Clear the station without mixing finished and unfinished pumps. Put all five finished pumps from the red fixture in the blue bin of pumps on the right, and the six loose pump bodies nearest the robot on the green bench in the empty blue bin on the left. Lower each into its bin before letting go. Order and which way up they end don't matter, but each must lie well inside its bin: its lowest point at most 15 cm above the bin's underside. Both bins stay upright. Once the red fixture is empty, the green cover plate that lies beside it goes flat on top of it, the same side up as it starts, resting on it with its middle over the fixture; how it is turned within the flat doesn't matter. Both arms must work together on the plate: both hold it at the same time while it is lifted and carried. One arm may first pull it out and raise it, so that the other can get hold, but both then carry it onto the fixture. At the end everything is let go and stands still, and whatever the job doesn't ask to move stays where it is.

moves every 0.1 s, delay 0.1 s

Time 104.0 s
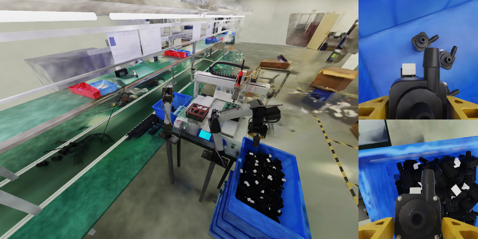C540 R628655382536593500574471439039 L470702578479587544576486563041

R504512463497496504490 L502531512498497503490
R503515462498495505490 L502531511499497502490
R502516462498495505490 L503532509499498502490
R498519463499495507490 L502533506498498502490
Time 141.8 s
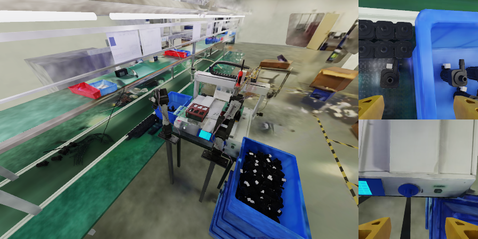C540 R608669448523592531589493455045 L433710554475586544551473582058

R477502529504506499500 L495509483504505499500
R477503529504506499500 L496510483503505499500
R477502529504506498500 L497512484502505499500
R476500529504506498500 L498513487502505499500
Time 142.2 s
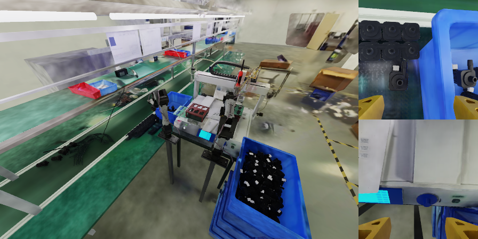C540 R598670458522591535590495456045 L430713549475585547552471580058

R476498529505505498500 L499514488503504499500
R476495530506505497500 L500516489502504499500
R476491532508505497500 L501518489501504499500
R475491532508505497500 L501519491501504499500
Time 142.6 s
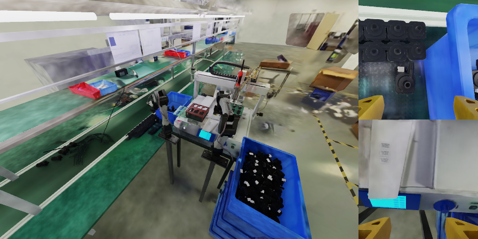C540 R587672467522590537591495458045 L428717547476583550553468579058

R476492532508505497500 L502522491500503499500
R475492532508505497500 L502527491499503498500
R475491533508505497500 L503531490498503498500
R475491533508504497500 L504535490497503497500
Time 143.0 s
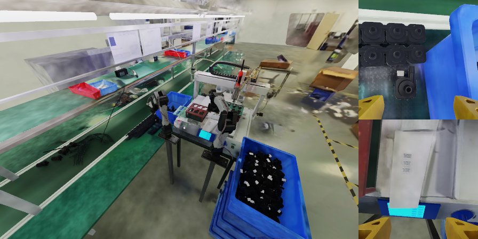C540 R577672477523588541591496459045 L427720547475581553554466577058

R475491534508504497500 L505535489497503497500
R474492534508504497500 L504534490497503497500
R473492534509503498500 L505534490497502498500
R473492534508503498500 L506534491497502498500
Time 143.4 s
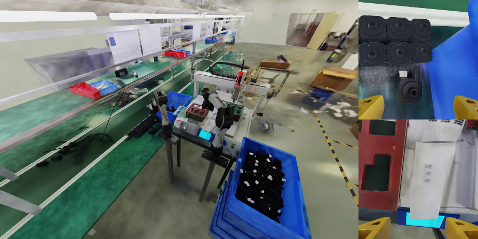C540 R566672487523586546592497460045 L427727547476581554554465576058

R476491531508503498500 L507533491497502498500
R484492524507504498500 L507527491496502497500
R487493520506504498500 L507524492496502497500
R489491519507503498500 L507521494497502498500
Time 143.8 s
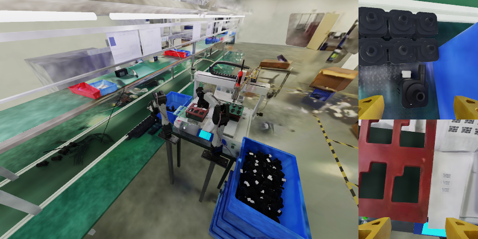C540 R558672495523584549592498460045 L427733547476581553554466577058

R488492519506503498500 L507521495498502498500
R490493517505503498500 L507520494498502498500
R492493515505503498500 L508519493498502498500
R494494511505502498500 L508519492497502498500
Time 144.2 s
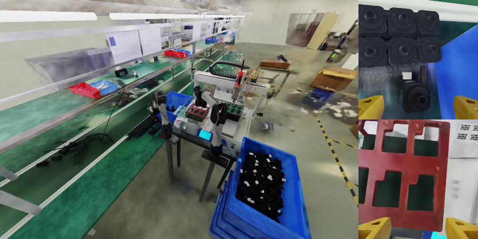C540 R554672499524583551592498461045 L427735548476581554554465576058

R495494510504502498500 L509518492497502498500
R495493511504502498500 L509518493497502498500
R494494512504503498500 L509518493497502498500
R495495510504503498500 L510518493497502497500
